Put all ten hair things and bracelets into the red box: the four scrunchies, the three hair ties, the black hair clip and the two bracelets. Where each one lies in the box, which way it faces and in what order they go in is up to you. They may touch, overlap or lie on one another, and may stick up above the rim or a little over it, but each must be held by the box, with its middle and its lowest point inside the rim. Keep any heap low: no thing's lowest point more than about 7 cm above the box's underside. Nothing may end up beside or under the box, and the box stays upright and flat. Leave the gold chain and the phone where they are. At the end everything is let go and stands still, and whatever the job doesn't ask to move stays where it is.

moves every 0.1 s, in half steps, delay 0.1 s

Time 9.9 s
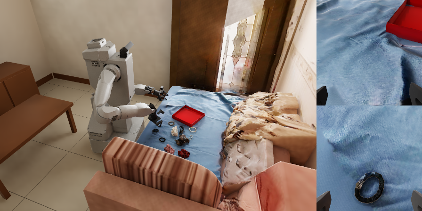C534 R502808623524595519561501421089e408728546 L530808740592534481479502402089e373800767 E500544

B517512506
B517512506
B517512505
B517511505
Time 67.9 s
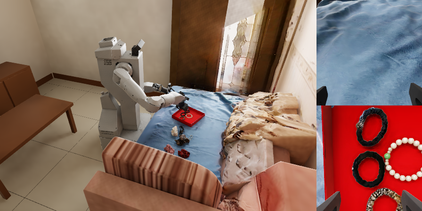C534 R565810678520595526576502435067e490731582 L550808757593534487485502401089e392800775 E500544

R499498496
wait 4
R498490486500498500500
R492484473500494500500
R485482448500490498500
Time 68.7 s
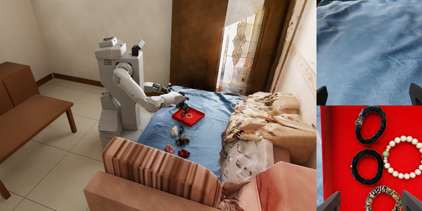C534 R564809677518595526578502437067e488729580 L550808757593534487485502401089e392800775 E500544

R484482430500486498500
R481484422500484498500
R485482421500484498500e444488457
R486482425500482498500e440500460
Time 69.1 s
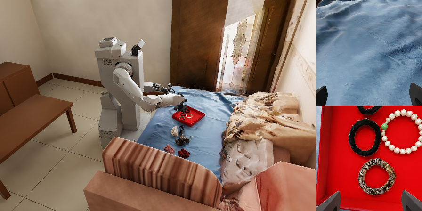C534 R560806664516595527585501448067e481723573 L550808757593534487485502401089e392800775 E500544

R480492426500480498500
R465508424498478502500
R472496425500478502500e441496468
R488478425501480496500e439506470
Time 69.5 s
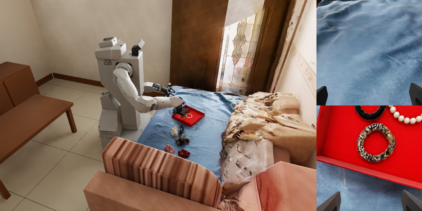C534 R553807651509595529593503463067e471721566 L550808757593534487485502401089e392800775 E500544

R488484425501480496500
R465506420499478504496
R467502424499478504500e444508477
R480490426500478498500e443516480
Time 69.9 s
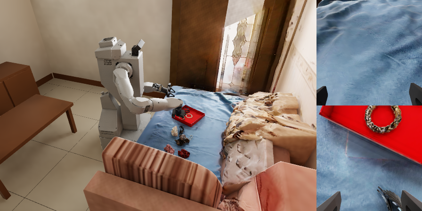C534 R548805638503595531598504479064e461720562 L550808757593534487485502401089e392800775 E500544

R485486421501478496500e441516480
R464508414501480504500
R461516421499484506500
R477506451500490502500
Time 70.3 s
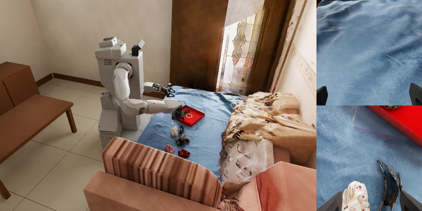C534 R545802624501595532600501495064e453721559 L550808758593534487485502401089e392800775 E500544

R488498459500492498500e469516494
R488496459500490500500e471518496
R482504454500488502500
R473520463499494504500
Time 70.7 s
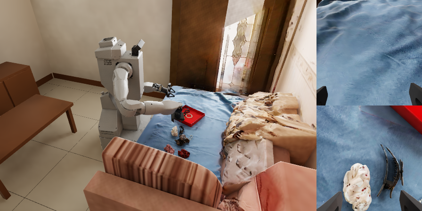C534 R545798618501594533600498502064e448722557 L550808758593534487485502401089e392800775 E500544

R478520469499498504500
R489508477
R493506479500496500500
R493506479
